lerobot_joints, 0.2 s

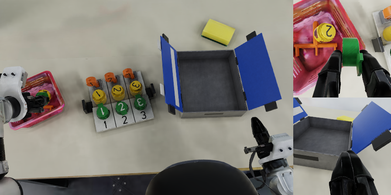R joints 2 -83 51 -11 55 -57 -24, 260 -241 91, 99 16 -7, 16 -99 6, 0. L joints -61 80 -26 28 -56 71 -33, 337 327 120, 54 -15 -83, -9 -99 13, 18. Camera 76 54 682, 41 -2 -91, -4 -100 0
{"right_j1.pos": 2.3, "right_j2.pos": -83.3, "right_j3.pos": 50.9, "right_j4.pos": -10.9, "right_j5.pos": 55.1, "right_j6.pos": -57.2, "right_j7.pos": -23.9, "right_grip.pos": 0, "left_j1.pos": -61.4, "left_j2.pos": 80.3, "left_j3.pos": -25.8, "left_j4.pos": 28.1, "left_j5.pos": -55.9, "left_j6.pos": 71.1, "left_j7.pos": -32.9, "left_grip.pos": 22}

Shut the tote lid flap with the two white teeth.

{"right_j1.pos": 4.1, "right_j2.pos": -87.2, "right_j3.pos": 50.9, "right_j4.pos": -12.4, "right_j5.pos": 65.0, "right_j6.pos": -58.5, "right_j7.pos": -22.5, "right_grip.pos": 0, "left_j1.pos": -64.9, "left_j2.pos": 78.1, "left_j3.pos": -28.8, "left_j4.pos": 37.3, "left_j5.pos": -49.3, "left_j6.pos": 67.4, "left_j7.pos": -32.2, "left_grip.pos": 0}
